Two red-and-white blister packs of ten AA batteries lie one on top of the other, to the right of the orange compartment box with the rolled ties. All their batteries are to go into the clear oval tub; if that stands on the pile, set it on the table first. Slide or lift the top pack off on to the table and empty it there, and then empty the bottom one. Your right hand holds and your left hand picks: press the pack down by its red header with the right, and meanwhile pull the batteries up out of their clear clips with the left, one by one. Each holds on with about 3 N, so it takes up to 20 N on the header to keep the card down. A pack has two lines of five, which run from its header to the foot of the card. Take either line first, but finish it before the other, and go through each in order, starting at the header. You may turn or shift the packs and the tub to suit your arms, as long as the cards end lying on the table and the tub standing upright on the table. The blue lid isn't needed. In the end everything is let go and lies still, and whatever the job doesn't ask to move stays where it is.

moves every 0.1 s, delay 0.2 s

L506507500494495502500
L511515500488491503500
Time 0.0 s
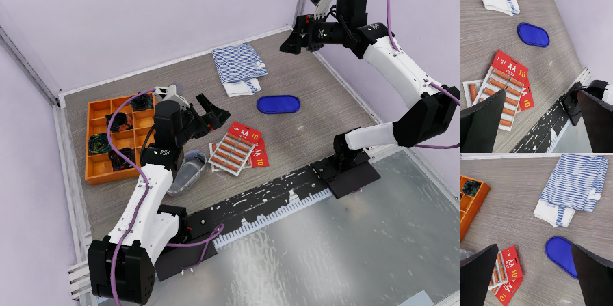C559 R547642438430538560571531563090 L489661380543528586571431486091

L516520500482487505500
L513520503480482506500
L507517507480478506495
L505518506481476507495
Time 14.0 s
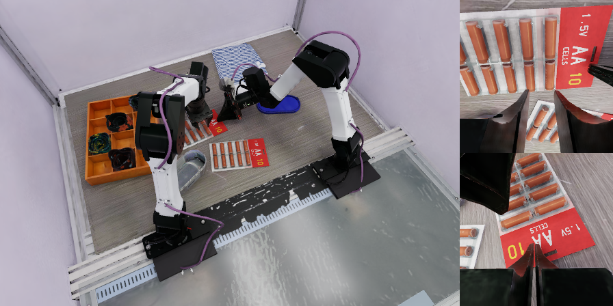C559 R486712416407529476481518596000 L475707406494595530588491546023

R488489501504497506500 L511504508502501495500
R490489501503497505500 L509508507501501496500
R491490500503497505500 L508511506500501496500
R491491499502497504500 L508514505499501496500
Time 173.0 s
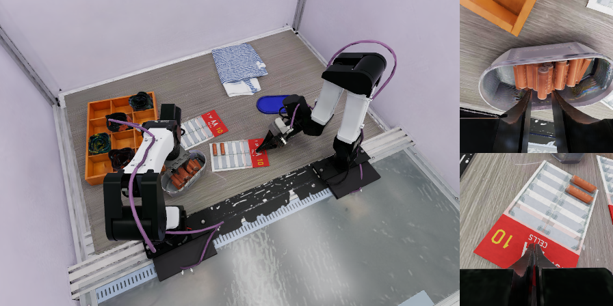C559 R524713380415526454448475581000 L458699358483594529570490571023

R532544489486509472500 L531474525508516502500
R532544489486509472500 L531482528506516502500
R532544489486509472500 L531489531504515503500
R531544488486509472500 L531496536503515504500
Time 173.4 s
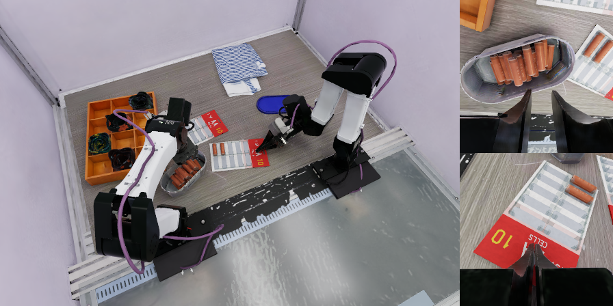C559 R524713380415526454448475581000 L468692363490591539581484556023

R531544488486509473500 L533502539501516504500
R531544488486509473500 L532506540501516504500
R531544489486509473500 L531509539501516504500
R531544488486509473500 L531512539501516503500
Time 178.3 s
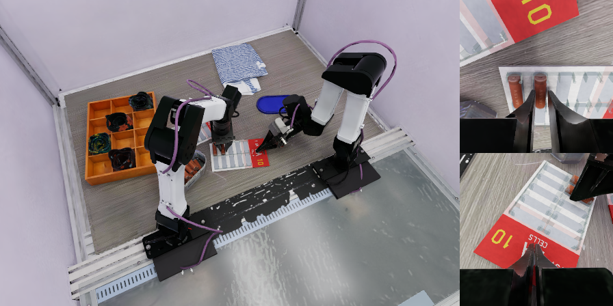C559 R524713380415526454448475581000 L494716387497597524599500512014

R531544488486509473500 L471435477518485492490
R531543489486509473500 L462444468516481493490
R531544489486509473500 L455468464508478496490
R531544488486509473500 L453487462501477499490
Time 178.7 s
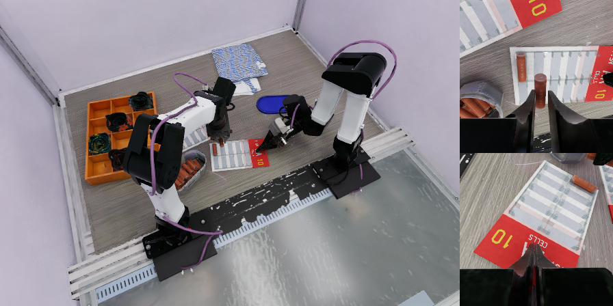C559 R524713380415526454448475581000 L490695384504590543598487517014

R531544487486508473500 L453501461496476500490
R531544487486508473500 L453507459494476501490
R531543488486509473500 L453507457495476501490
R531544488486509473500 L454504458496476501490
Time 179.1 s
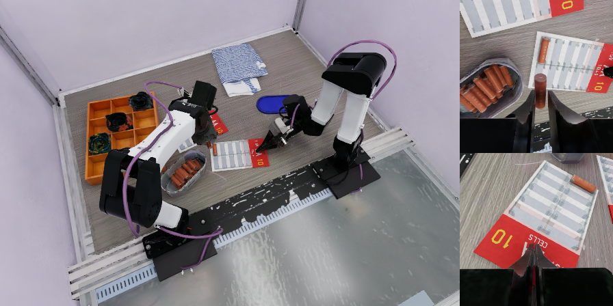C559 R524713380415526454448475581000 L479691375499589546592483535014

R531544488486509473500 L454504458497476501490
R531544488486509473500 L455505458496476501490
R531544488486509473500 L456507457495477501490
R530543489486509473500 L460517458491479501490
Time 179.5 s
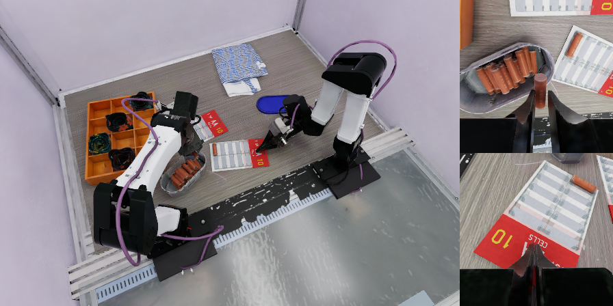C559 R524713380415526454448475581000 L467690366491589545583482553014

R530543489486509473500 L464527460487482501490
R530543489486509473500 L477542468480488500490
R531544488486509473500 L489550477475494500490
R531544488486509473500 L498541485478498499490
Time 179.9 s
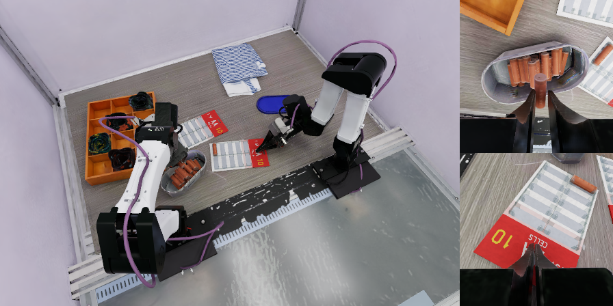C559 R524713380415526454448475581000 L456694357482591537571486569014

R531544488486509473500 L500532489483499499490
R531543489486509473500 L499515492492499499514
R531543489486509473500 L499503496499499500509
R531543489486509473500 L499503495499499500508
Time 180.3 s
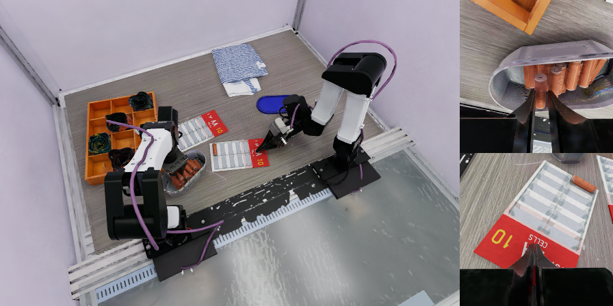C559 R524713380415526454448475581000 L456704354483597516571501571014

R531544487486508473500 L498503494
R531544487486508473500 L498503494
R531544487486508473500 L498503493
R531544488486509473500 L498503493
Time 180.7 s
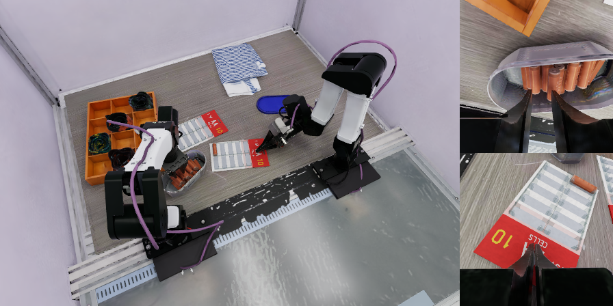C559 R524713380415526454448475581000 L456704355483597517571500571022

R531544488486509472500 L499491494506499500500
R531544488486509473500 L499479496513499501500
R531544488486509473500 L507471507516504501500
R531544488486509472500 L515471515514508501500
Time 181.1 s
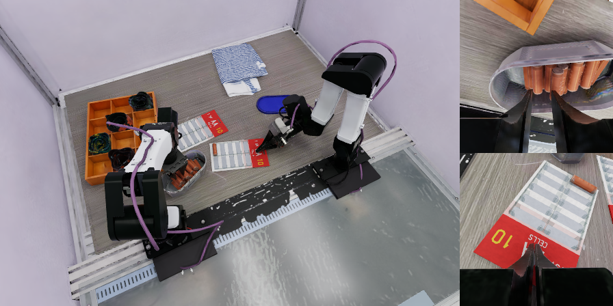C559 R524713380415526454448475581000 L456703354483596520570497571022

R531544488486509473500 L524484522505513501500
R531544488486509473500 L529489530500517502500
R531544489486509472500 L530490537500518502500
R531544489486509473500 L531489541501519503500
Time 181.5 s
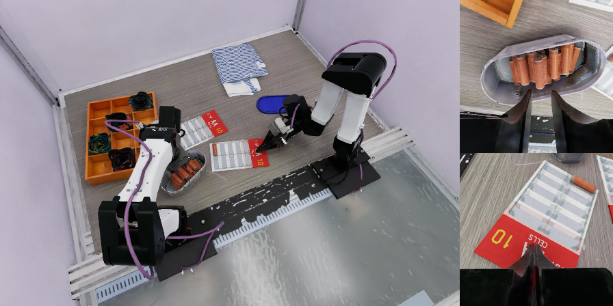C559 R524713380415526454448475581000 L461697358486594532578490562022

R531544489486509473500 L531487543503520502500
R531544488486509472500 L533485544504521502500
R531544488486508473500 L533486544504521502500
R531544488486509473500 L534488542503522501500
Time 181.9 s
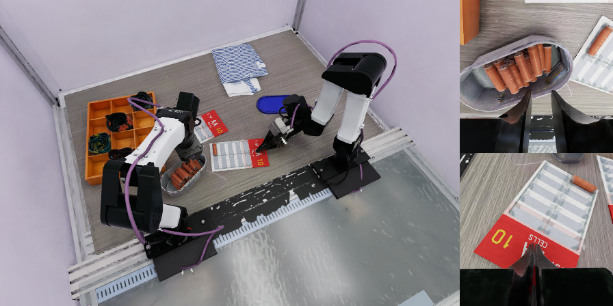C559 R524713380415526454448475581000 L470696368490595531588494547022

R531544489486509472500 L535489541502523501500
R531544487486508473500 L536490541502523501500
R531544488486509473500 L534503538502520500500
R531544489486509473500 L530513532502517500500
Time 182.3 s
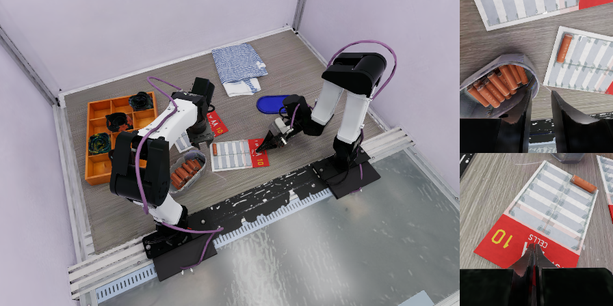C559 R524713380415526454448475581000 L479695380495595532596496527022

R531544488486509473500 L521514522502511500500
R531543488486509473500 L514516515503507499500
R531544488486509473500 L510513513505504498500
R531543489486509473500 L508515511505503498500
